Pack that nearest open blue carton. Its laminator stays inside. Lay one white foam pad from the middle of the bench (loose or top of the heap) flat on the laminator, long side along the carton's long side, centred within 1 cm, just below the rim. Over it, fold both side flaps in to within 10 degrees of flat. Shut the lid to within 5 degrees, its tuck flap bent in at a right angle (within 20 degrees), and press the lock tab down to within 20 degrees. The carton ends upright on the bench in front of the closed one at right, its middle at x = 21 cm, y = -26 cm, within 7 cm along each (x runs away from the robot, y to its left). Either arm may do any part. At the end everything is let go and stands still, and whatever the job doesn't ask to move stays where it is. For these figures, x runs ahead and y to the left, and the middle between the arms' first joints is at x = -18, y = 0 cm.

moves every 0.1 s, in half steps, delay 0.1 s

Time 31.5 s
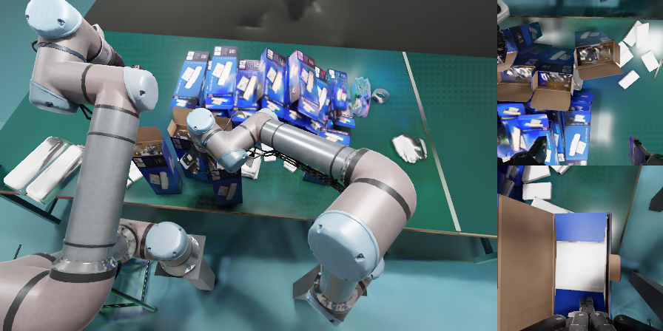C560 R468716378497599517516517403000 L415637398500589546400497507087

R509404519510500501528
R510392531512500503528
R509404547512500503524
R510416559512500503519
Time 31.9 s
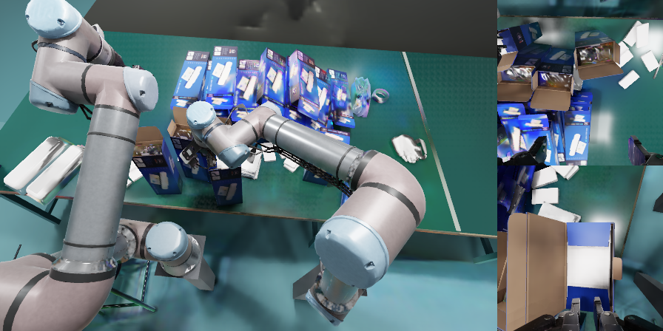C560 R470705380497598521516521404026 L415637398500589546400497507087

R508434560510500501514
R506448558508500501512
R504458552506500502506
R500472548
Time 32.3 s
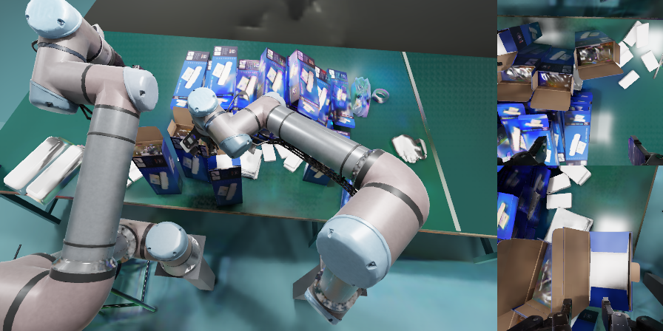C560 R471698387496597525516525405039 L415637398500589546400497507087

R497482544
R495494538
R494506532
R496516524504500500488
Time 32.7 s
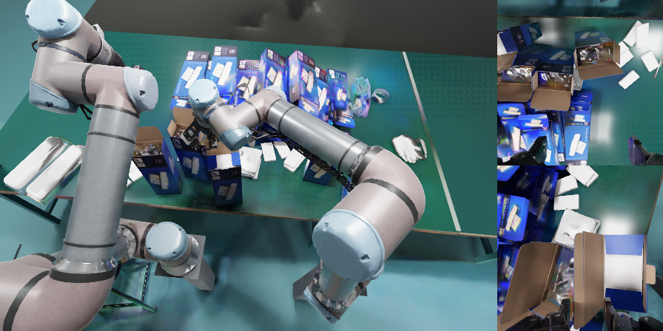C560 R471696392496597526516526405040 L415637398500589546400497507087

R495524516506500502488
R496522506522500504475
R500522496534500506475
R501516490539500507477
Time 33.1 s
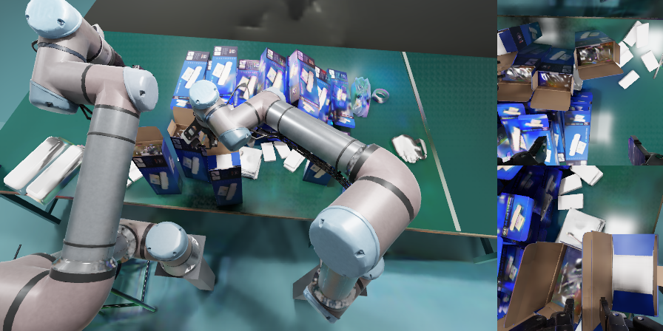C560 R470699394495595530516531406028 L415637398500589546400497507087

R501506486539500507480
R501502488529500506486
R501500490518500503489
R500498494510500501495
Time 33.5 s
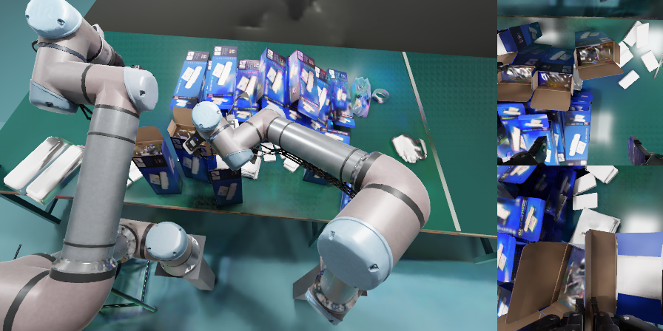C560 R471700393493590544515545412008 L415637398500589546400497507087

R500498496
R500498498
R498496498
hold
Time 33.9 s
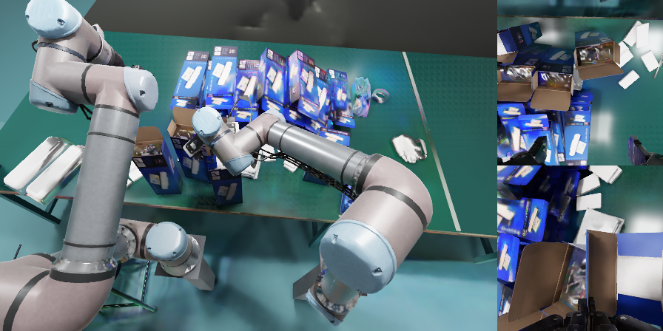C560 R471700393493589546515546413005 L415637398500589546400497507087

hold
hold
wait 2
R502498498500500500514
R502498496500500500505
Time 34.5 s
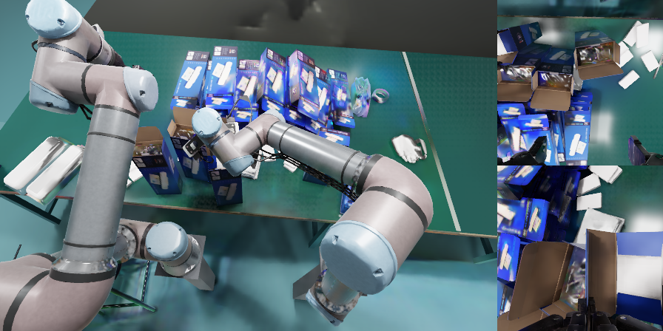C560 R470700393493588546515547413005 L415637398500589546400497507087

R503496490500500500516
R503496484500500500516
R505500480498500500511
R506502475494500500515
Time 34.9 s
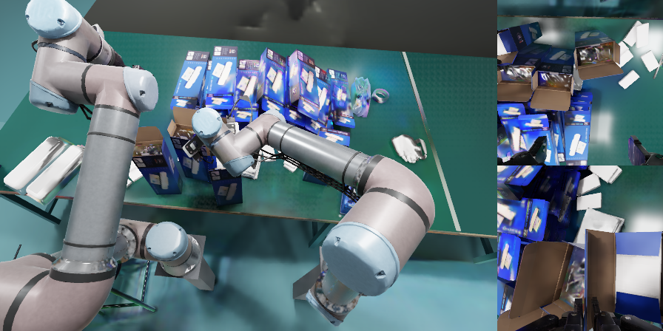C560 R470699391492588546515547413018 L415637398500589546400497507087

R506506471482500497512
R506508469470500496510
R504508476472500496505
R505506480466500494507
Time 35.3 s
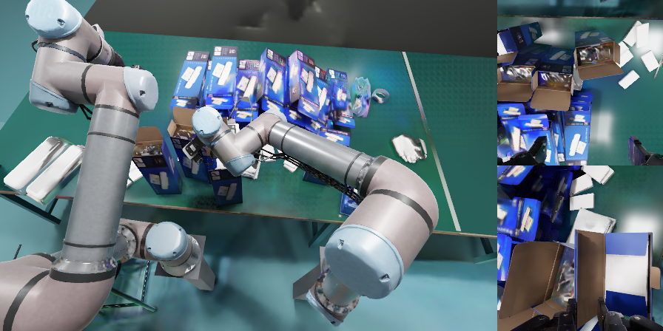C560 R471699388493592539515540409029 L415637398500589546400497507087

R505508480461500493500
R503510484463500493500
R503510484459500493506
R503512484459500493500
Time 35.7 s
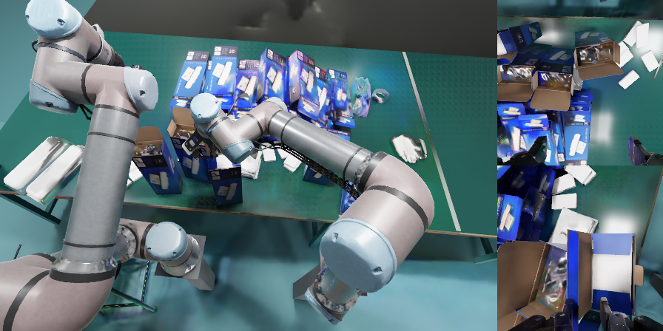C560 R471700385496597525516525405034 L415637398500589545400497507087

R503510488468500494500
R503508490476500496500
R502506494484500497500
R502506496490500499500
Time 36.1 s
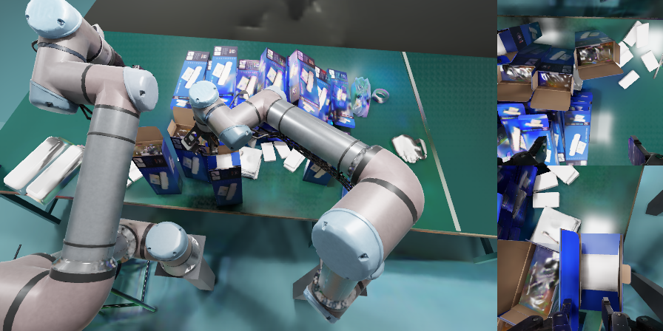C560 R472701384498599512516512402036 L415637398500589545400497507087

R500504500494500498500
R500494500490500499505
R500484502486500497505
R500478502482500497508
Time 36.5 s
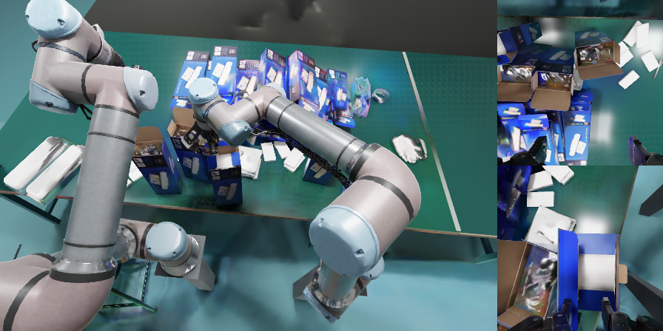C560 R472700384498600508516508402036 L415637398500589545400497507087

R500474502480500495508
R500478502486500497505
R500486502490500499500
R500492502
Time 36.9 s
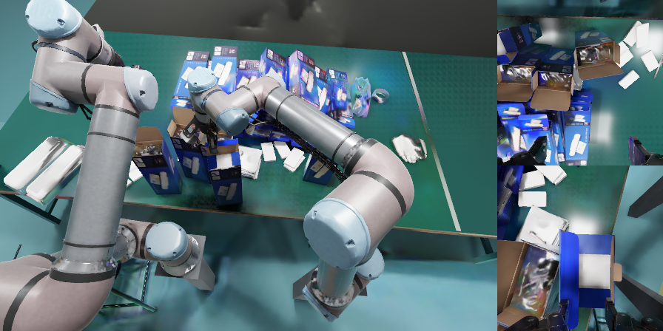C560 R472697384500600501516501401044 L415637398500589545400497507087

hold
hold
hold
hold
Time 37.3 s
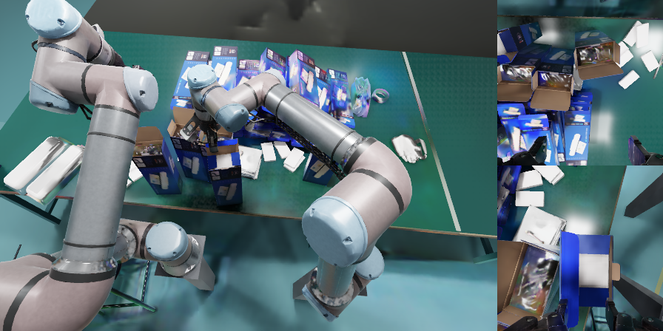C560 R472697384500600500516500401045 L415637398500589545400497507087

hold
R502502506
R505502510
R507506520
R510508527
R512510529
R514512531
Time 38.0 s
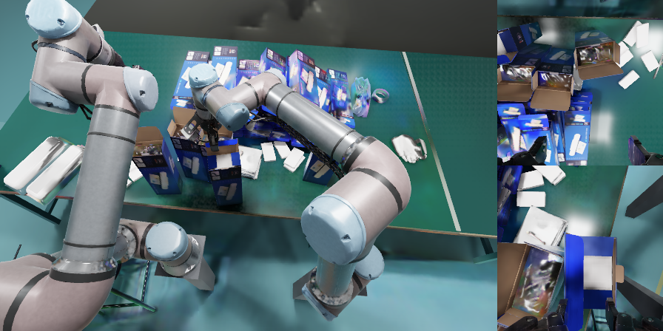C560 R473698386500600500516500401045 L415637398500589545400497507087

R516520521
R515526513
R514534505
R516540499
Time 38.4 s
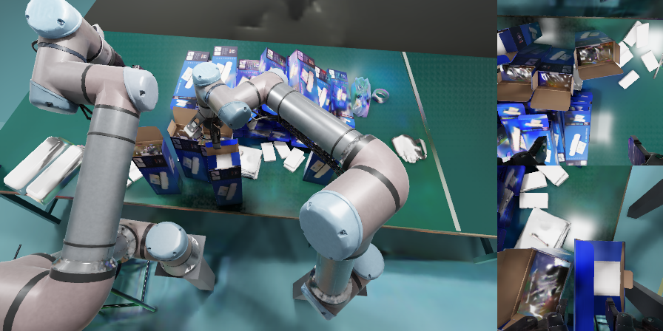C560 R474700389500600500516500401045 L415637398500589545400497507087

R518534493
R519528487
R522518478
R524510472
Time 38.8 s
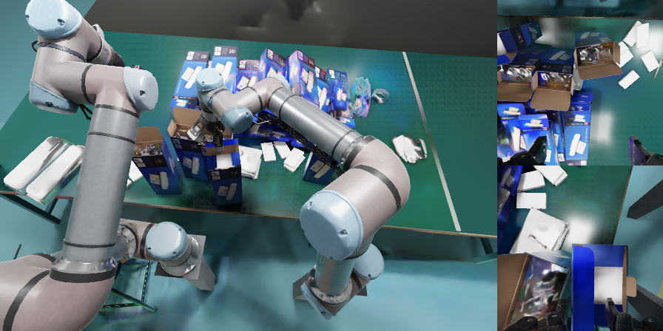C560 R476704388500600500516500401045 L415637398500589545400497507087

R524506466
R521502462
R517504461
R513506459
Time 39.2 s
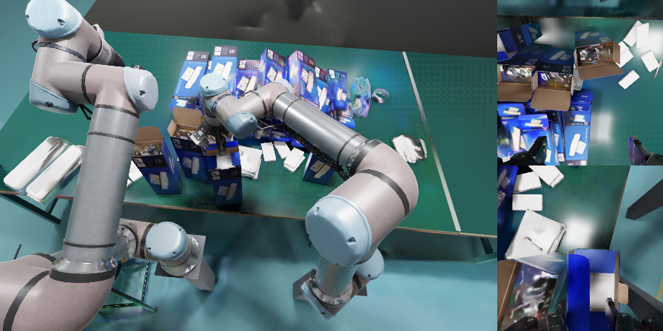C560 R479705384500600500516500401045 L415637398500589545400497507087

R511510459500500500493
R509514459500500500493
R507518461500500500493
R507522461
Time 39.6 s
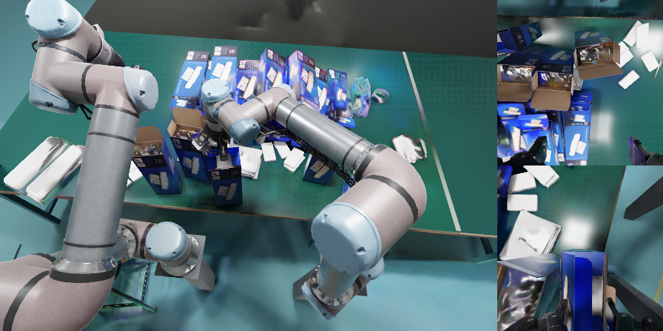C560 R480706380500600499516500401040 L415637398500589545400497507087

R505526464
R506528466
R504530472
R504532474
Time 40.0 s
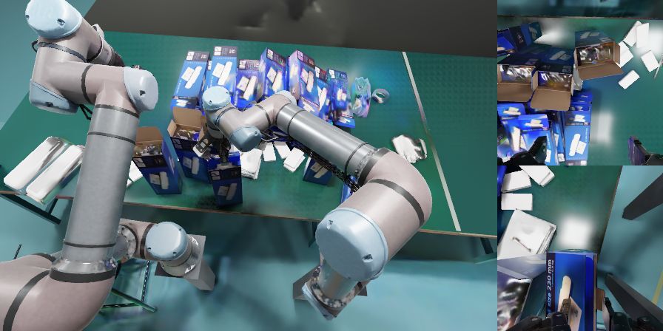C560 R481710376500600499516500401038 L415637398500589545400497507087

R503532480
R503530486
R501530490
R501528492
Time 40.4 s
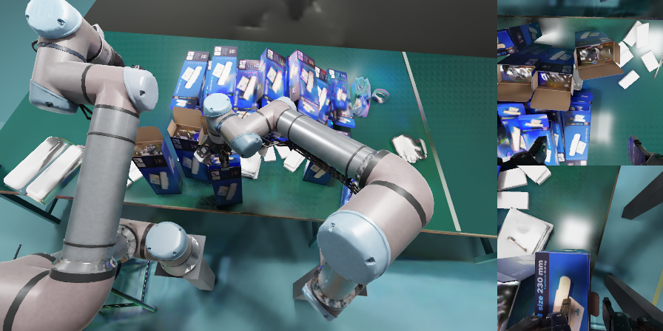C560 R481713374500600500516500401038 L415637398500589545400497507087

R501528492
R501526492
R502518494
R500510498
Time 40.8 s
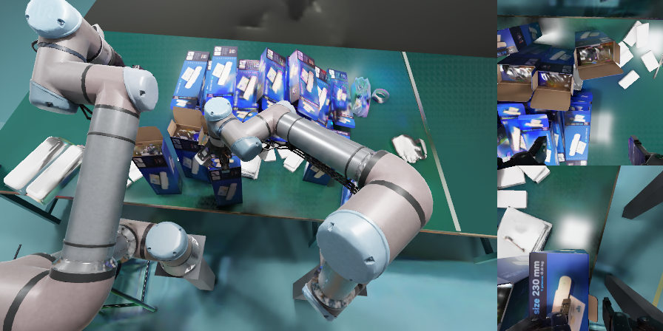C560 R481716373500600500516500401038 L415637398500589545400497507087

R500502504
R499494510
R497492516500500500493
R496488522500500500493
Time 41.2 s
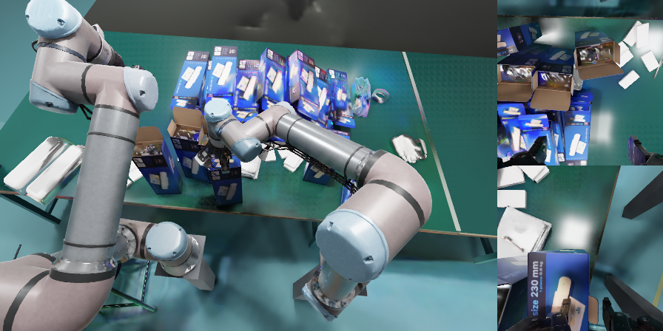C560 R481716374500600500516500401038 L415637398500589545400497507087

R496492526500500500493
R496496528
R496502528
R496506526
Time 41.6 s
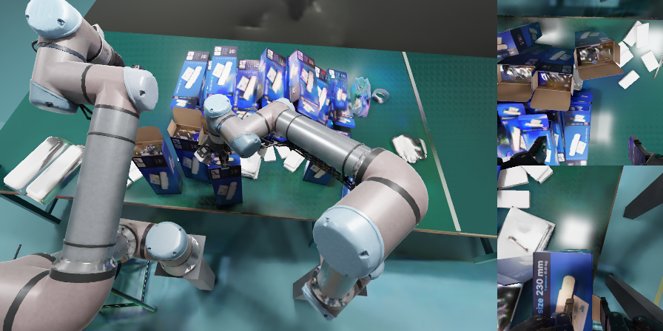C560 R481716377500600500516500401031 L415637398500589545400497507087

R496506522
R497508518
R497510514
R499508510
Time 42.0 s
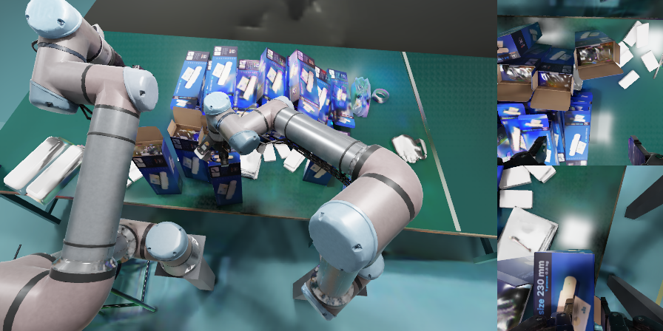C560 R480716380500600500516500401031 L415637398500589545400497507087

R498508506
R500508502
R500508500
R502508498
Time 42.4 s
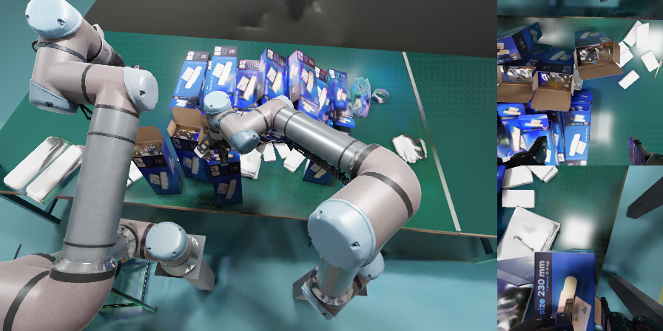C560 R480716381499600500516500401031 L415637398500589545400497507087

R502508498
R500502498500500498540
R498494498500500498540
R490488499500500498540
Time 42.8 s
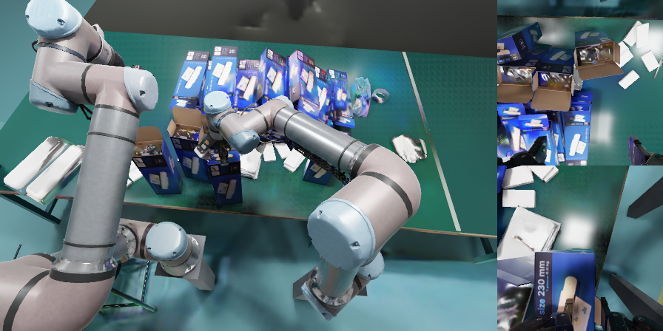C560 R480716381499600500516501401031 L415637398500589545400497507087

R482484499498500498540
R480482499500500500535
R482486499500500500521
R486490499500500500508
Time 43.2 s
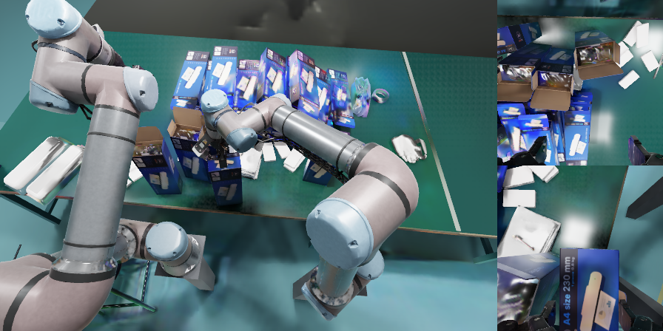C560 R478715381500600500517500401071 L415637398500589545400497507087

R488494499500500500508
R490496499
R494496498
R496498498
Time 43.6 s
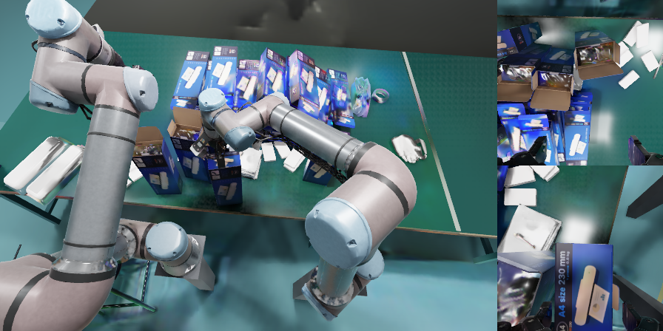C560 R477714381500600500517500401079 L415637398500589545400497507087

hold
hold
hold
hold
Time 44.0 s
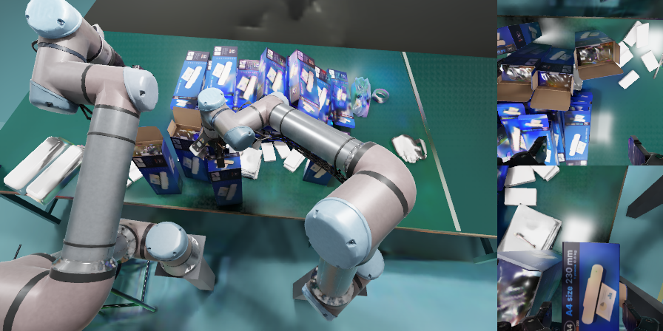C560 R477714381500600500517500401079 L415637398500589545400497507087

hold
hold
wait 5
R504500496500500500493
R507500491500500500493
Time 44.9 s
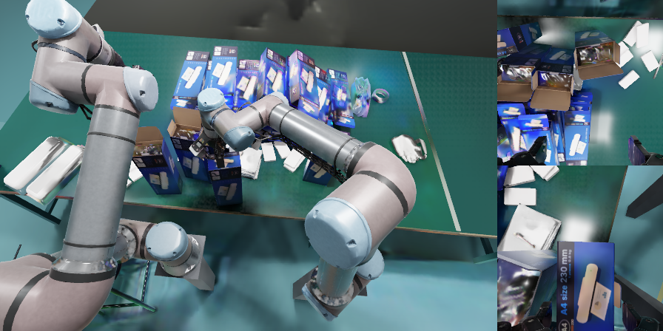C560 R476714381500600500516500401079 L415637398500589545400497507087

R513498483500500500481
R520498476500500500481
R522496472500502500474
R526498468500502500476
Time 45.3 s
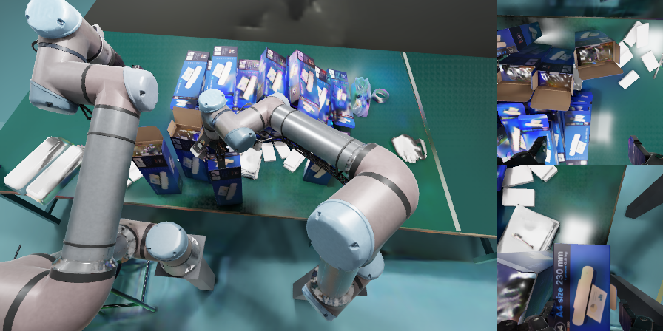C560 R478714379500600500516500401062 L415637398500589545400497507087

R520504474500502500482
R517512481500500500485
R511518489500500500495
R506522496
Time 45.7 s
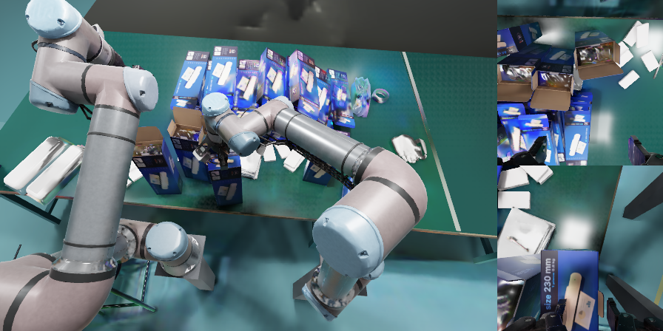C560 R480715376500600500516500401045 L415637398500589545400497507087

R502518504
R501512510
R501504514
R499498514
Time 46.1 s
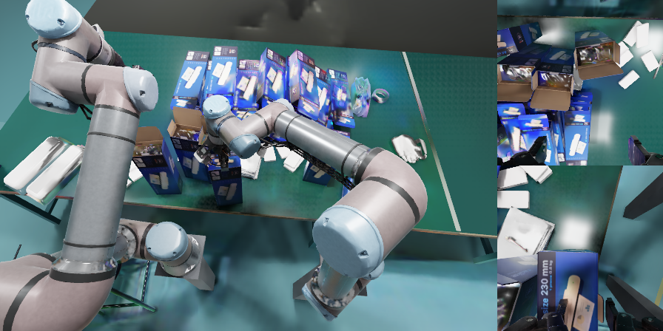C560 R481717376500600500516500401045 L415637398500589545400497507087

R499494516
R497492518
R497496518
R497500520
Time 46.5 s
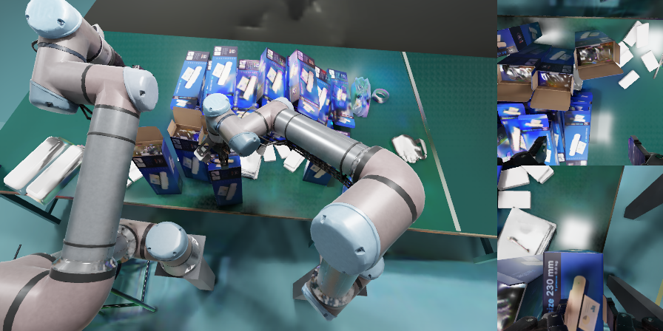C560 R480716378500600500516500401045 L415637398500589545400497507087

R497506518
R499510518
R499512516
R499512516
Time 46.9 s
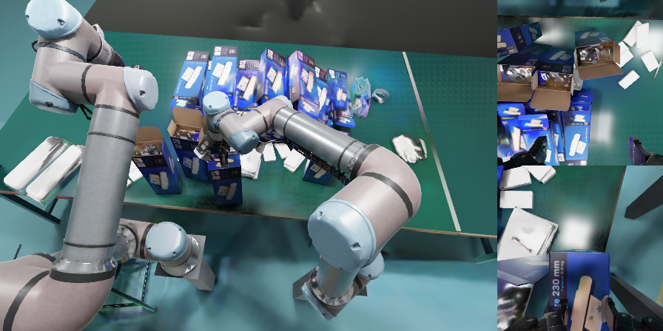C560 R480717380500600500516500401045 L415637398500589545400497507087

R499510512
R499508510
R500506506
R500506504
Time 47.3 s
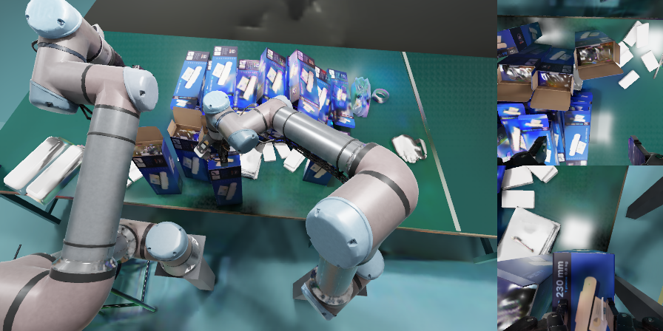C560 R480717382500600500516500401045 L415637398500589545400497507087

R500506502
R502506502
R500498500500500500534
R498490498500500500534
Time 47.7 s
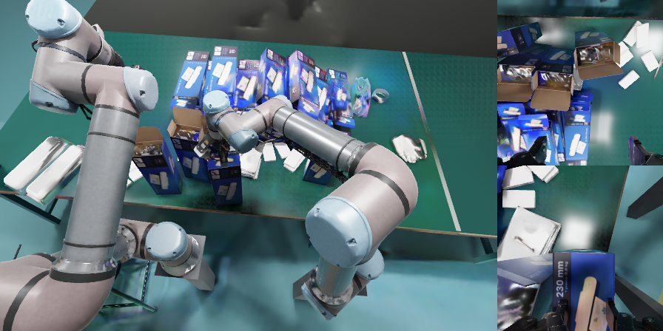C560 R480717382500600500516500401045 L415637398500589545400497507087

R490484497500500500534
R484478495500500500534
R482478495500500500522
R484484497500500500507
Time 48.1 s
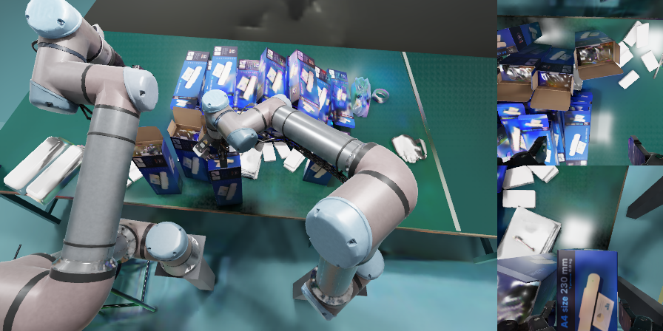C560 R478715381500600500516500401079 L415637398500589545400497507087

R488490497
R490494499
R492496499
R494498498
